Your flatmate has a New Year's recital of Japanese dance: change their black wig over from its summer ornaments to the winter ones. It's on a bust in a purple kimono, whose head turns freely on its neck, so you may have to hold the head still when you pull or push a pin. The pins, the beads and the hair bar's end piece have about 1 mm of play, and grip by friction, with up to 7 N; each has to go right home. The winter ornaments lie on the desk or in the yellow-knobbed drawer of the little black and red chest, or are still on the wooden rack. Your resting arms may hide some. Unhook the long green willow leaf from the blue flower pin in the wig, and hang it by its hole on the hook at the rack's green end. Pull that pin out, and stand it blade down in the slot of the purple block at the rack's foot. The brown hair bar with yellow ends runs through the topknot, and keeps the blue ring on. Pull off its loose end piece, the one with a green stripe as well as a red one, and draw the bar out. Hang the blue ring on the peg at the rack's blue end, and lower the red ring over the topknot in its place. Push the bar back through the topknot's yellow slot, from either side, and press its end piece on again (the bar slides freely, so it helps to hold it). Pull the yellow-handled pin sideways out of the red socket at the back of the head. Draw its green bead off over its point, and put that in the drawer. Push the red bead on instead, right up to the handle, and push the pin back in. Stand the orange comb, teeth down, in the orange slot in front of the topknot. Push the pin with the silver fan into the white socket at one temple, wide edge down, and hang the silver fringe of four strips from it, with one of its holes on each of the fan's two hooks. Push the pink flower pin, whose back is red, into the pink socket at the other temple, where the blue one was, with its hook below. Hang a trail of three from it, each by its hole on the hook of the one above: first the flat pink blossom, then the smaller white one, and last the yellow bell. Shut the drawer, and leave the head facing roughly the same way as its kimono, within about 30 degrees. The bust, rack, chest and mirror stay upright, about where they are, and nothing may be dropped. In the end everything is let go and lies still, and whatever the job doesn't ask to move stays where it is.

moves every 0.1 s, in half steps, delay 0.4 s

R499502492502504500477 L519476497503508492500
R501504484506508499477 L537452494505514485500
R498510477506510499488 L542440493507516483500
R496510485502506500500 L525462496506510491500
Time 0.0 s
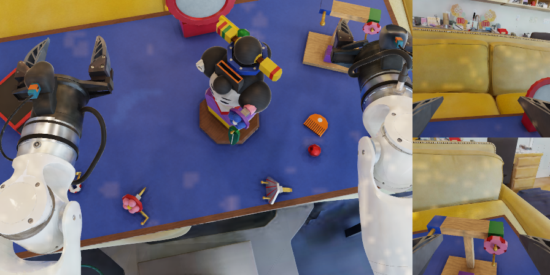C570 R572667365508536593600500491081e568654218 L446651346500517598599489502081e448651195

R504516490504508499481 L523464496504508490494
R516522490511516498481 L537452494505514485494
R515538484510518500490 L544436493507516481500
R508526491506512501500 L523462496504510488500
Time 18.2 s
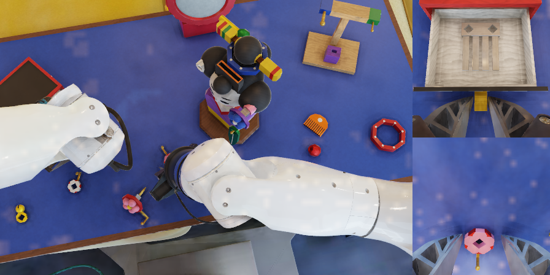C570 R483703312469588536425500434039e583645273 L436700320469591527565500576022e402592263

R505432485469514513500e520460540 L513462492
R505434485469514513500e524448549 L516452488
R506432487472512512500 L511468496
R503434482470512511500 L504490501
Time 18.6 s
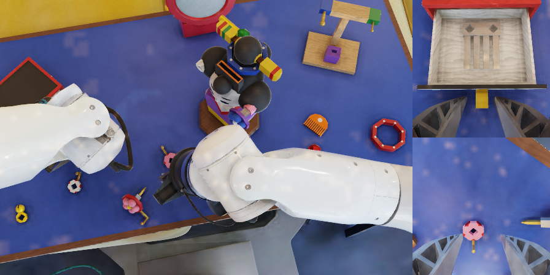C570 R485693305467591525423490437039e587640277 L436699319468591526565500576029e402591263

R504438487470516511500e528450529
R506440489469518513500e536442526 Le503484507
R509448497474520510505 Le505482509
R507456505474524510505
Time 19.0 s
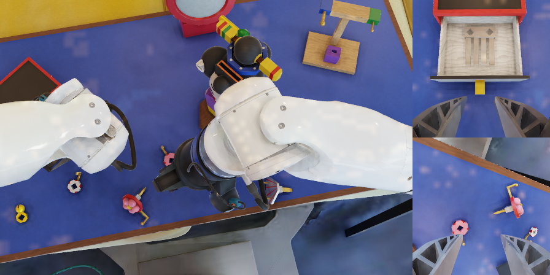C570 R486680299461592505419468450039e591632284 L439692318469591527565500576029e401589262

R507462509474526510500e532464503
R508466515476528508500e534460502
R509470518479528507500
R507472517479530507500
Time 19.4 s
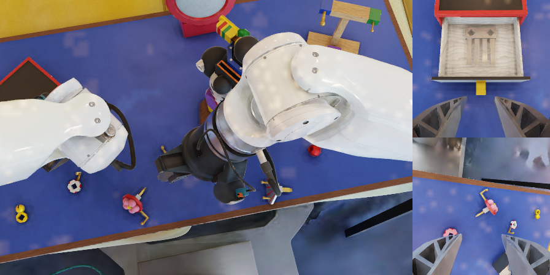C570 R488668296453588490417452471042e597624287 L438692318468591527564500576029e402587263

R509474520479532507500
R509476520479532507500 Le505484507
R511476520479532505500e526478488 Le505484507
R511474520481532505500e526476488
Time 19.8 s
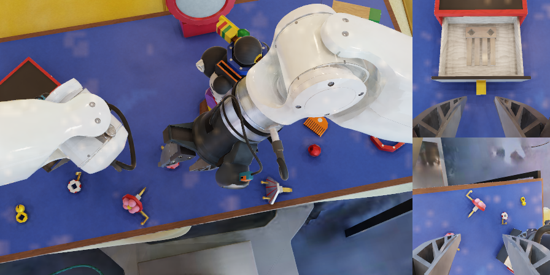C570 R489661298445582485417444498043e603619286 L438692318468591527564500576029e402587263

R513472522483532505500
R513470520481532505500
R517470521483534505500
R519468521485534504500
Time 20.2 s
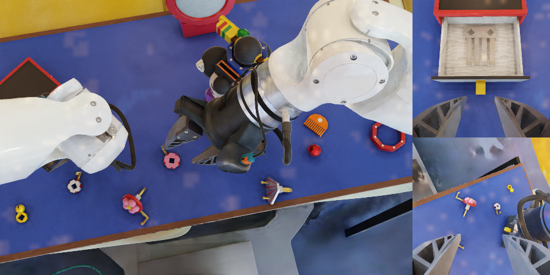C570 R491656302438577486423443527043e608616283 L439692318469591527565500576029e402585264

R523466522485534504505
R524464524487534504505
R528464525488534502500
R529462523488536502500 Le505488505
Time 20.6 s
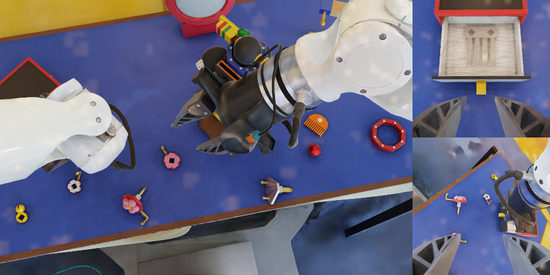C570 R494650306432573491435446553043e613612279 L438692318468591527564500576029e402585264

R528462525488536502500 Le505488507
R529464523488534500500
R528468527488534500500
R526470529488534502500
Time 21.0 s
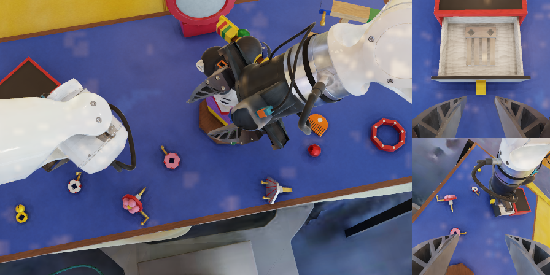C570 R499642311430571501452452574047e618607274 L439692318469591527564500576029e402585264

R526476529488536502500
R526484529486536500500
R525490531484534499500e498504502
R523492534484532499500
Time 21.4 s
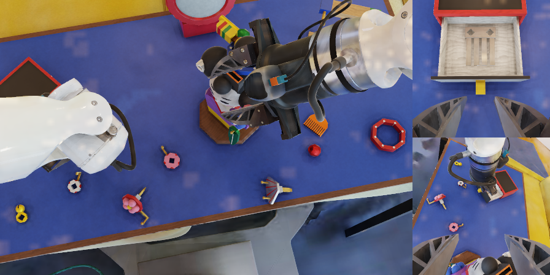C570 R505636316431572512474461588047e622603271 L439692318469591527565500576029e403584265

R523498534484534499500
R522502536484534499500
R517504529488526500500
R516506525490520498500
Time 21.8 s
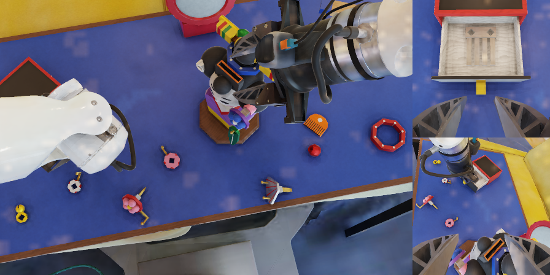C570 R511633322436574521499472596047e623602270 L438692318469591527565500576029e403583265

R515508521490516498505
R514508523492516499505
R515508521492518499500
R515508521490518498500
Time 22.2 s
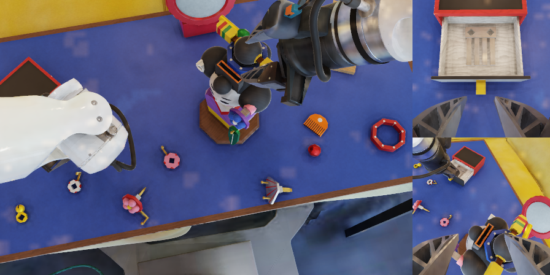C570 R515633327441577525519483597047e623599271 L439692318469591527565500576029e403583265

R514506523490516498500
R516506523492518497500
R513506520492516497500
R510506516494512499500
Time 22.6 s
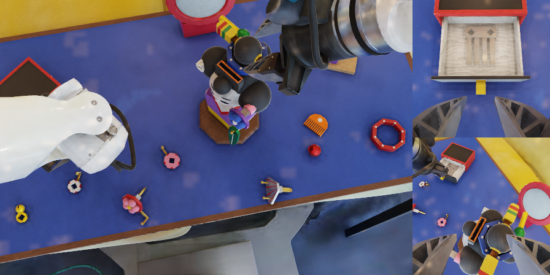C570 R517635331444579526531490595052e623591272 L439692318469591527565500576029e403583265

R510506516494512499500
R510506514494512499500
R510504514494510499500
R508504513494510499500
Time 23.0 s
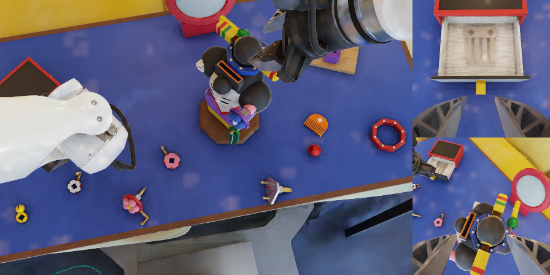C570 R519637335448581527542496591052e623585273 L439692318469591527565500576029e403583265

R507502509498506498500
R503500505
hold
hold
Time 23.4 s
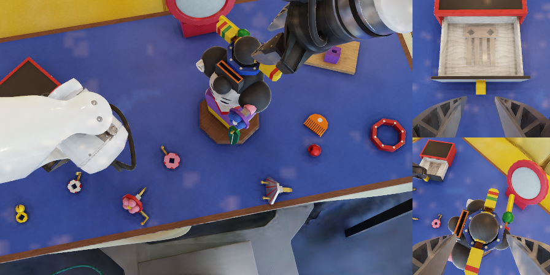C570 R521638337450582527549501587052e622583274 L439692318469591527565500576029e403583265

hold
hold
Le510476512
Le524450524
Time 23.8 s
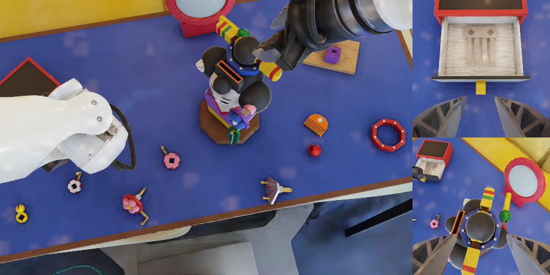C570 R521638338451583528550501586052e622582274 L439692318469591527565500576029e403582265

L496498501e532442530
L494500499e536440528
L494498501e544436530
L489496502e552430531
L485496504
L483494503
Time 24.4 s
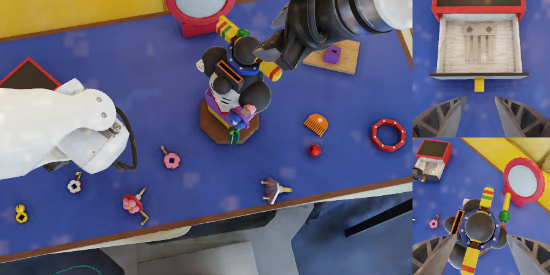C570 R521638338451583528550501586052e622582274 L440693318469591526565500576029e407576269

L491496503
L495496503
L496498501
hold
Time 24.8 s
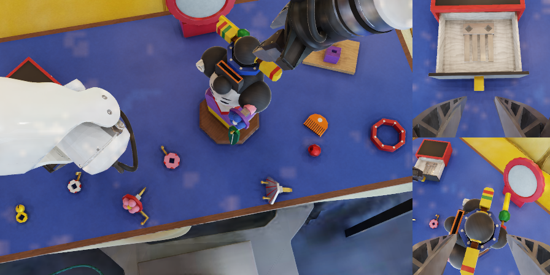C570 R522638338451583528550500586052e622582274 L439693318469591526565500576029e412569273

hold
hold
L523496498504516499500
L548492494511530496500
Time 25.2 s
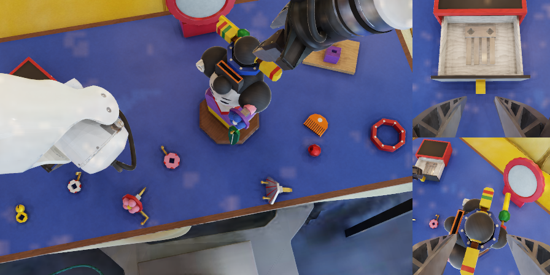C570 R522638338451583528550500586052e622582274 L439692318469591527565500576029e414567273

L557490487511536496506e482508485
L557490485511536496506e478514484
L559492483511534494506
L559492485511536496500
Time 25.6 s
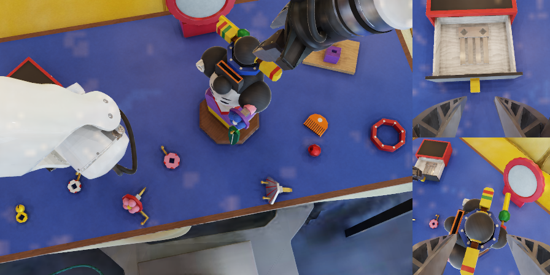C570 R522638338451583528550500586052e622582274 L442691318472590532570497571029e414566273

L555492485511536496505
L555492487511536496500
L551496484511534496500
L551498486511534496500
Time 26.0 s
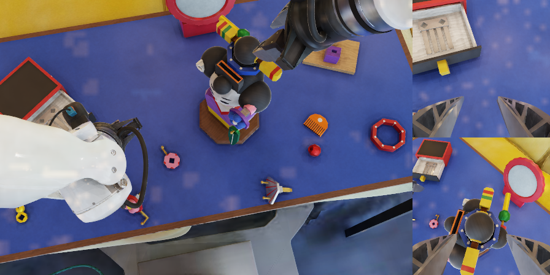C570 R522638338451583528550500586052e622582274 L454689317485587547586489549036e412566271

L547502484511534498505
L547502485511536498505
L546506481509536497505e503508507
L543506483511534496500e501514506
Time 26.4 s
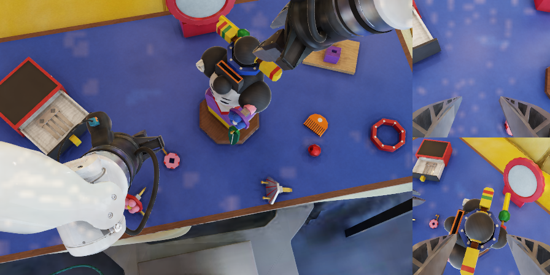C570 R522638338451583528550500586052e622582274 L466687315502582557596482523040e414565273

L542508481511534496500
L539510482511534498500
L539512484511534498500
L539514484511534498500e501524508
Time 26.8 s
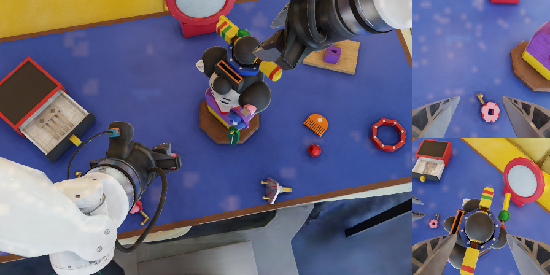C570 R522638338451583528550500586052e622582274 L476687313520577561598479495046e417565275

L537514486511534498506e493528503
L535514485511534496506
L535516485513534496505
L535518485512534498500
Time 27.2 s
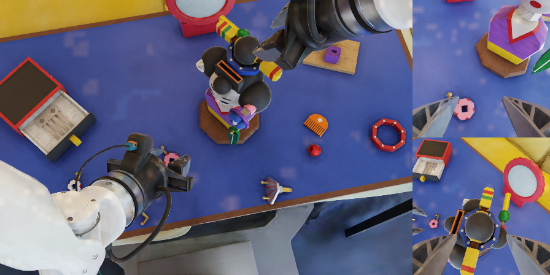C570 R522638338451583528550500586052e622582274 L486688310538570560592477468046e420568279

L537516486511536498500e497528504
L539514486513536496500e490530498
L536514490513532496500
L538514488513534496500
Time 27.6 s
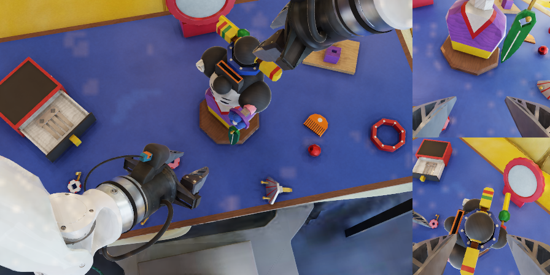C570 R522638338451583528550500586052e622582274 L495690307555563554580479443053e420573281

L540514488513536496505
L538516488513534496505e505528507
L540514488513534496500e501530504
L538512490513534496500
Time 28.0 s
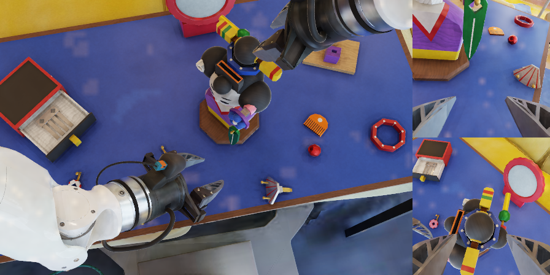C570 R522638338451583528550500586052e622582274 L503693303570557543561483423053e421578283

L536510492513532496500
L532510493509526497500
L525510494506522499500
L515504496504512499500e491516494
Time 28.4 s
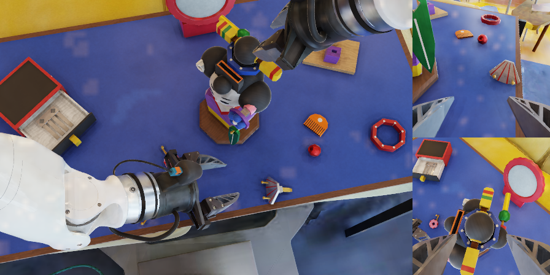C570 R522638338451583528550500586052e622582274 L512696300581551528538490408058e424583285

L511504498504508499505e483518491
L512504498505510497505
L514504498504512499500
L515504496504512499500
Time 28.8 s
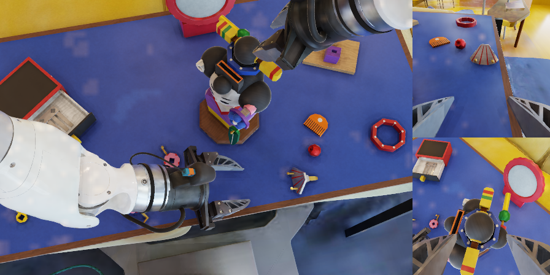C570 R522638338451583528550500586052e622582274 L518697298586548516520495402058e428586288

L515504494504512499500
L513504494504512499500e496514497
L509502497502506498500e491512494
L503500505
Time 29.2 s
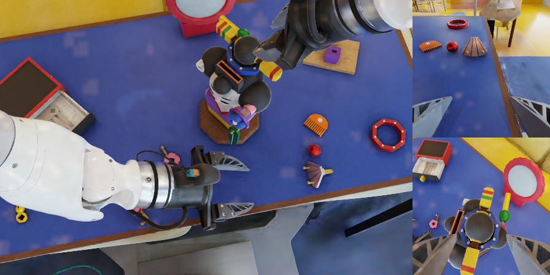C570 R522638338451583528550500586052e622582274 L520698298588547510513498401062e428589287

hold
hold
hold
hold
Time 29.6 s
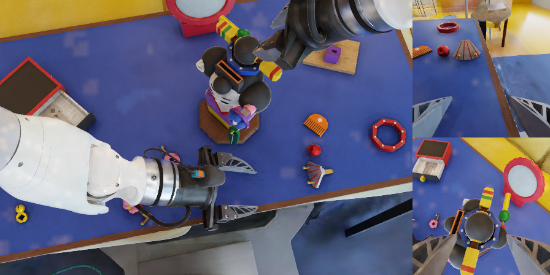C570 R522638338451583528550500586052e622582275 L522699296589546506507500400062e428590287

R493514503 L522488489499498508500
R487528506 L544474477498496514500
R485538504500498502500 L562458466498498512500
R485534506 L562460466498496514500
R485534504 L564462470497496516500
R487530504e492490513 L561464472496496513500
R487530504e492486513 L554486503497494520500
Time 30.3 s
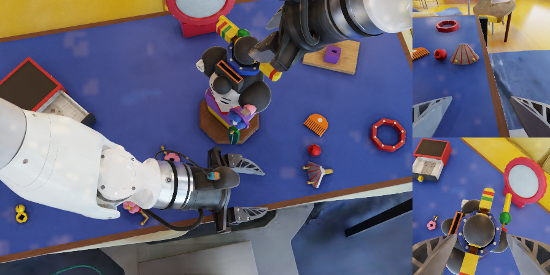C570 R520641339451582528550500587052e621583276 L528696295585552508510500400062e431586289

R489524508 L546508530496492526500
R491516505 L533504532499494516500
R498508502500500500460 L519506530500498510500
R500504500500500500460 L507516530500496512500
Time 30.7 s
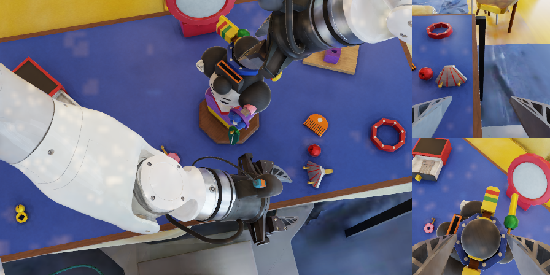C570 R517648340450582528549500587052e620583279 L539691290577563511515498401062e438578291

R500502500500500500460 L509514532500496510500
R500502500500500500460e498484500 L506512523499498506500
R500502500500500500460e498482500 L505510519499498504500
L504508513499498506500
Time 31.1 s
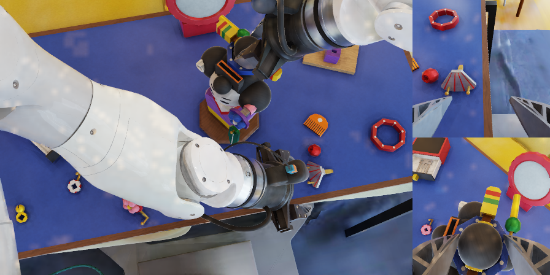C570 R515650341450582528549500587045e618582281 L544693296568573513520499402062e446576293

L507506509
L506506511499500504500
L502508512
L504506511499500504500
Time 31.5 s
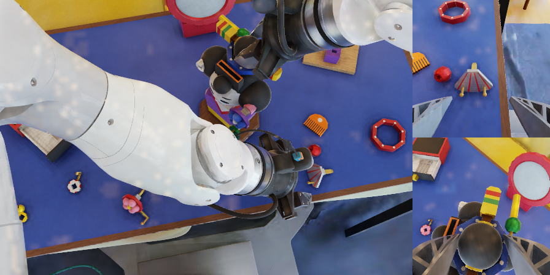C570 R515650342450582528549500587045e618580281 L545696302563576514522499403062e449577294

Re498482500 L501504504
Re498482500 L504500499
hold
hold
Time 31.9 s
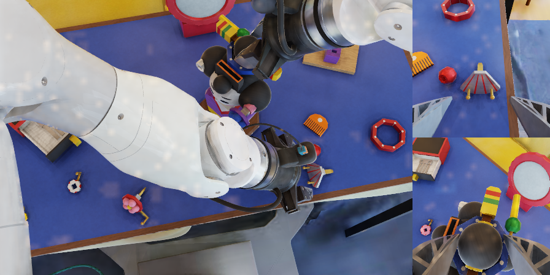C570 R515650342450582528549500587045e618580281 L545697304561578514523500403062e451577294

hold
hold
hold
hold
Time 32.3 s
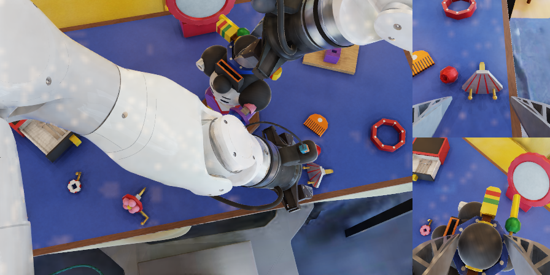C570 R515650342450582528549500587045e618579281 L546697305560579514523500403062e452577295

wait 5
L510510502
L518518503
L516516503
L512512504
L510512504
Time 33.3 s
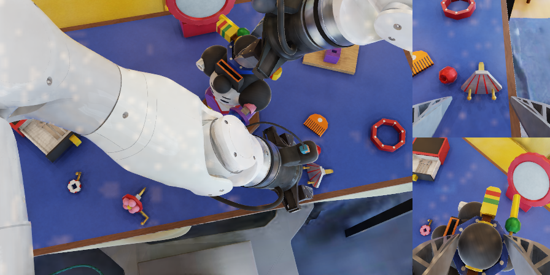C570 R515650342450582529550500587045e618579281 L546698304560579514523500403062e452577295

L510512504
L504508503
L504508501
L506510501
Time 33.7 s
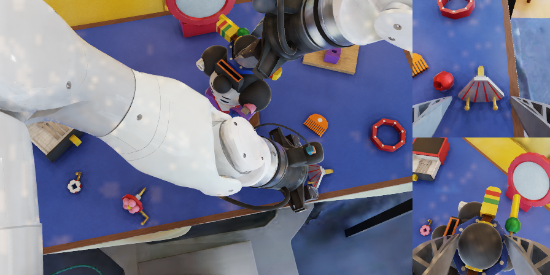C570 R515650342450582529550500587045e618579281 L549701305560579514523499403062e455580295

L508512501
L504510501
L500506500500500502460
L498502500502500502460
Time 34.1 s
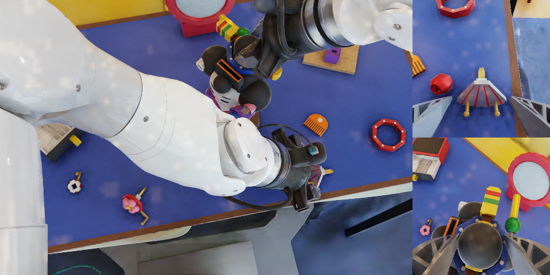C570 R515650342450582529550500587045e618579281 L551702305560579514523500403062e457582296

L500500500502500500460
L498500500500500500460
L498500500500500500460
hold
